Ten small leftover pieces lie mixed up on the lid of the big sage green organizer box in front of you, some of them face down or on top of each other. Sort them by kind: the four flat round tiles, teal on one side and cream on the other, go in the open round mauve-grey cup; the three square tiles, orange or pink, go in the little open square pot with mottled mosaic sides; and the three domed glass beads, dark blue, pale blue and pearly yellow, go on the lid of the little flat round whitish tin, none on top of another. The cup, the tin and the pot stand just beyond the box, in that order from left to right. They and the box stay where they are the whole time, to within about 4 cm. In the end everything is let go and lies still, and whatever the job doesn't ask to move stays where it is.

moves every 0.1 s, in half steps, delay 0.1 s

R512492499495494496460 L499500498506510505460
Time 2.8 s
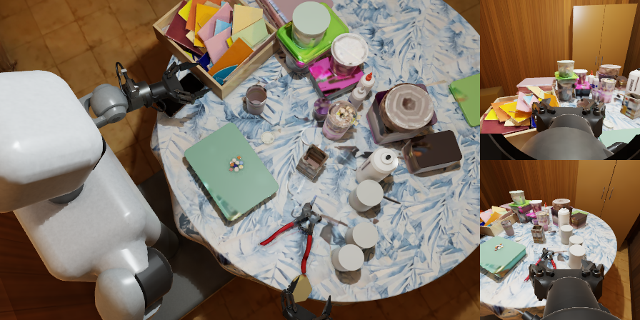C574 R549797254542557571586501449090e430779206 L476794402586525544545500411090e333775327

R523484497487490493460 L499500496511520511460
R543470500476480486460e557450417 L496502495522534518460
R553458507468472482461e579428396 L495500491528546524460
R553458512464468483472 L492504496532550528471
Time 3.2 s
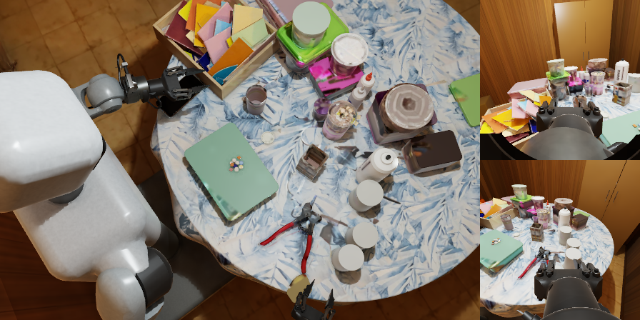C574 R555793254540561568590489457044e438774198 L476794399591530529526514404042e329771339

R553456522465468481484 L493504498532548528484
R549458533468466482500e603410427 L495504496534548527500
R546458543468466482500e606396431 L496506495531550527500
R536470550466464486500 L496508498531550527500
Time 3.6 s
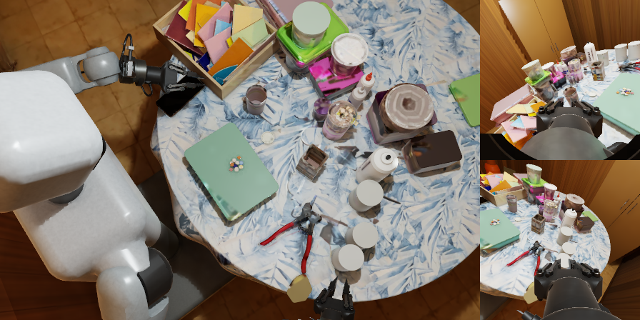C574 R565784258535571561594470481022e457760183 L475796396589545504486536408020e324761366

R534470560468464485500 L495508504532550525500
R529472566471464485500 L497510500531550527500
R525474574471462485500e612394491 L497512500532550528500
R517482581472462486500e611386500 L497510500534550527500
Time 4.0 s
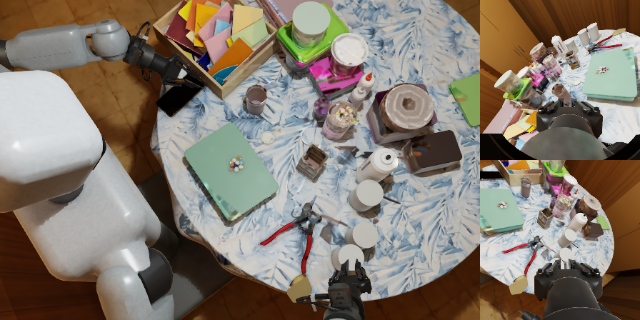C574 R572778272528580552590459515022e480740178 L474798395574565483442548434020e331747393

R508492585470460488500 L496510501531550527500
R499500590471460489500 L498510501531550527500
R491502593473460488500 L501508504532550525500
R482508595474458490500 L504506499530550525500
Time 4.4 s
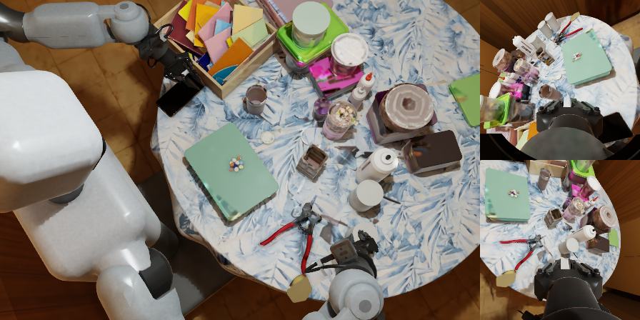C574 R573777287523586545580457542022e498721181 L472801394554581476417546467020e343742406

R474516596474458492500 L504506499528548524500
R465526595474460492500 L507506499528548524500
R458532596474458492500 L504506499530550525500e597506536
R446542593474456495500 L506506498530550525500e595462550
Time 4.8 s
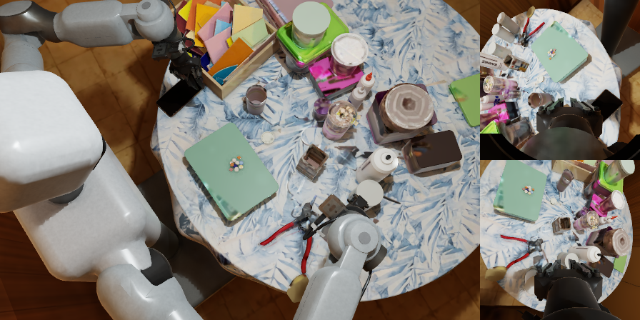C574 R566781309516592535560462571022e517698198 L471803393526595481405529514020e364748414

R440546592475458494500 L501508504531550527500
R427552589476458496500 L500510503530548525500
R419554588478456497500 L498508504528544524500
R411558581479456499500 L497506502519530518500e563424529
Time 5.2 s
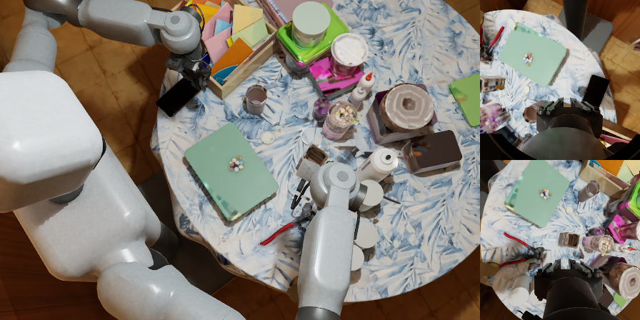C574 R555789324511596526539472588022e528687218 L471805393507600494411509546020e379738422

R404562579479456499500 L498502504511518511500e539452515
R396568571480456500500 L499502506505506504500
R389570566480454500500
R379572553481456502500 Le503470508
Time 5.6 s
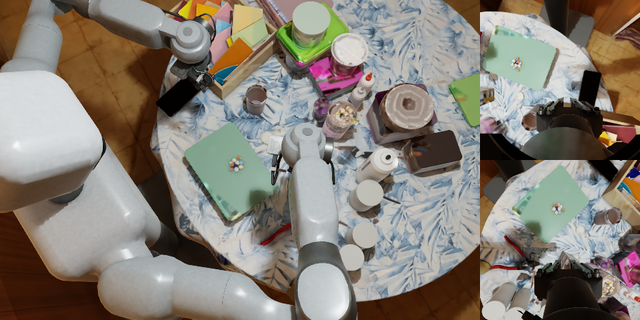C574 R537801338505599515511485598022e535683244 L471806393500600500417500556020e387728426

R373574548481456502500 Le506460508
R375572534482458503500 L498498504
R380568528485460504500e491540613
R415546515490472503500e493532576
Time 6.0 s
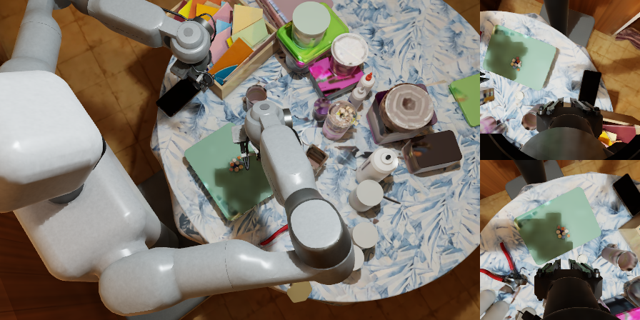C574 R513815346501600504482497598022e535687268 L471806393500600501417500556020e388724426

R445528507494484502500 Le508452507
R481510505497494500500 Le508454507
R492504503 L498498507
hold
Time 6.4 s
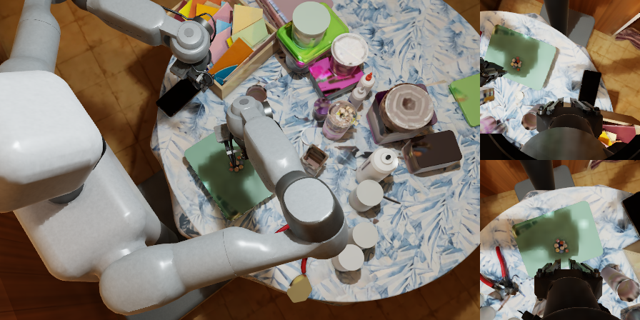C574 R504820347500600500473500596022e534690278 L471806393500600501417500555020e389720427

hold
hold
hold
hold
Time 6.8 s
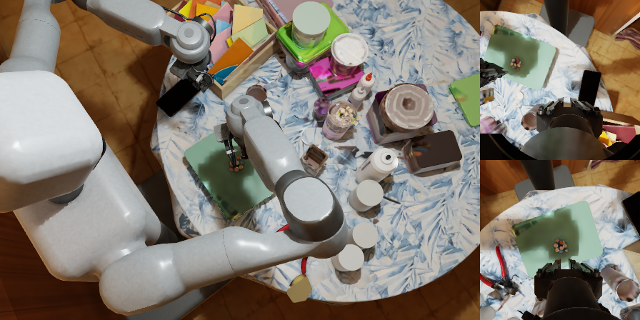C574 R504820348500600500473500596022e534690278 L471806394500600501417500556020e389719427

hold
hold
hold
R494500495500488500500
R486500488500478500500
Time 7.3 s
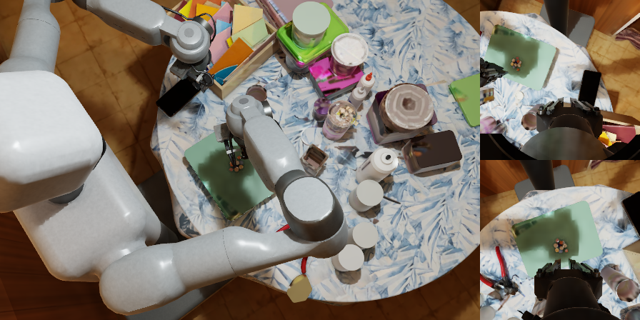C574 R504820348500600500470500595022e534690278 L471806393500600501417500555020e389719427

R473506478500460500500
R466510473500448500500
R466518473500448500500
R472524476500450500500
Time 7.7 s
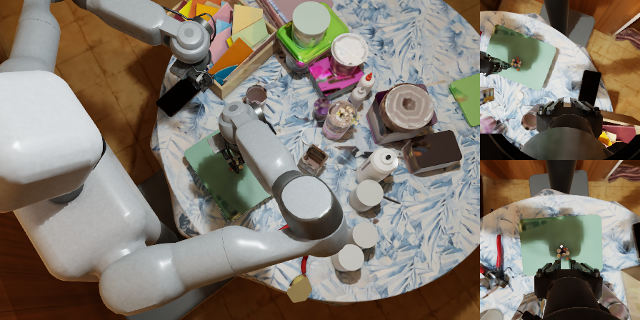C574 R498821344500600500444500583022e534689279 L471806393500600501417500555020e389719427

R484520482497466500500
R489514486497482500500
R496508495500492500500e503512498
R496504495e505512494
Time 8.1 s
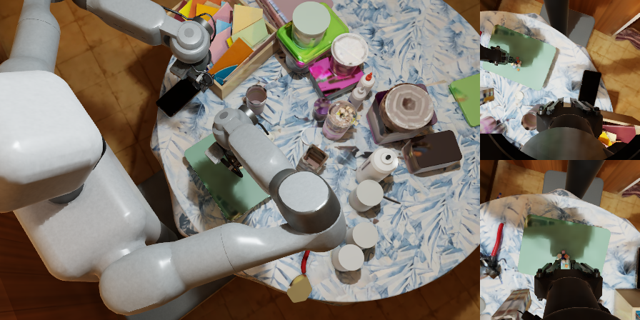C574 R496824342501600500428501569022e533689280 L471806393500600501417500555020e389719427

R498500497
hold
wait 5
R491520489
R484538479
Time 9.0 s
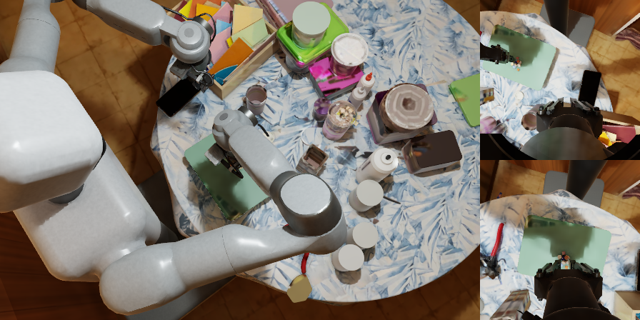C574 R495825342500600500428500569022e534691280 L471806393500600501417500555020e389719427

R480542475
R487532483
R492522493
R498518497
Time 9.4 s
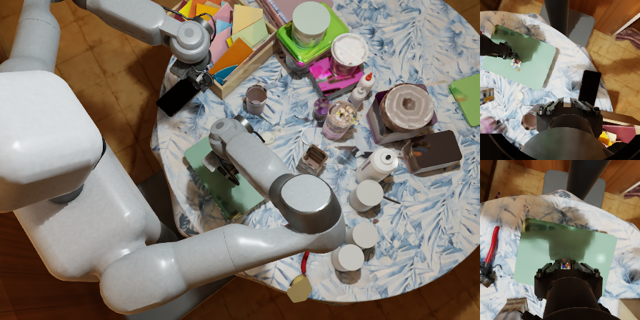C574 R493831339500600500428500569022e534695281 L471806393500600501417500555020e389719427

R500512500
R500510500e503516498
R500506500e503514498
R500506500
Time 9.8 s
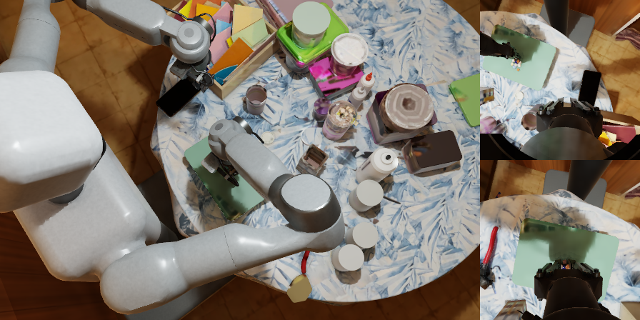C574 R493833338500600500427500569022e535697281 L471806393500600501417500555020e389719427

R500506500
R500504500
R500504500
R500506500
R500506500
R500504500
R500504500
R500506500
R500506500
R500504500
R500504500
R500500500
R500498500
R502498503
R506500508
R506502508500502500486
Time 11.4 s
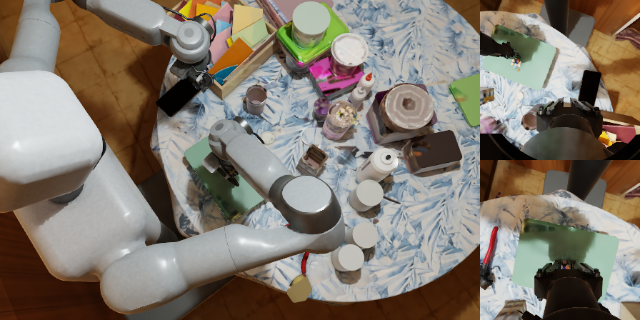C574 R493833338500600500427500569022e535697281 L471806393500600501417500555020e389719427

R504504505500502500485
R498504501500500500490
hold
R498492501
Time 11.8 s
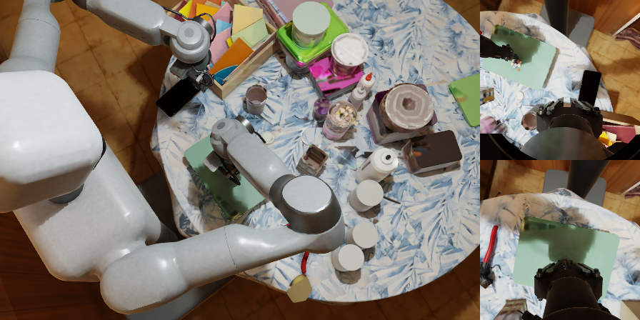C574 R494833339500600500428500569009e535697280 L471806393500600501417500555020e389719427

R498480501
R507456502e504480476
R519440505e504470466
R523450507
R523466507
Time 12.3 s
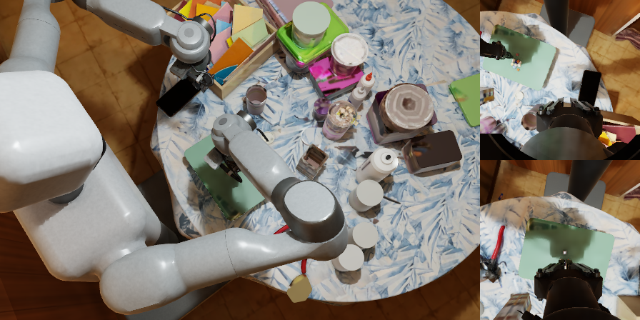C574 R496824339500600500427500569005e535693277 L471806393500600501417500555020e389719427

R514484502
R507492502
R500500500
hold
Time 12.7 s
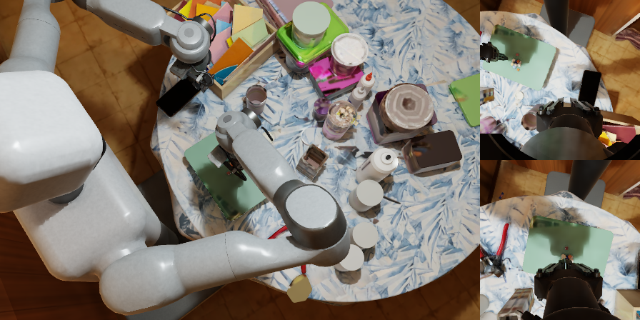C574 R497822339500600500428500569005e535691275 L471806393500600501417500555020e389719427

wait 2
R489504499500500500516
R478508494500500500516
R477514493498500501512
R484516495
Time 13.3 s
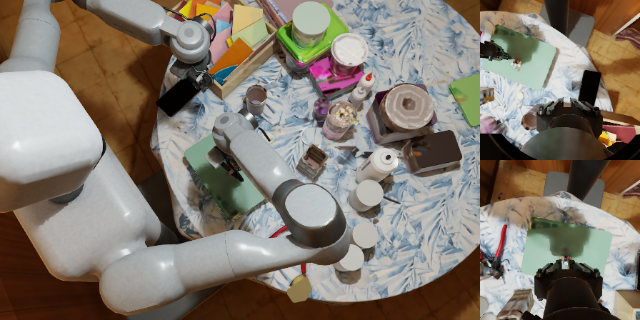C574 R495823339500600500428500570019e535692275 L471806393500600501417500555020e389719427

R493510498
R497504500
hold
hold
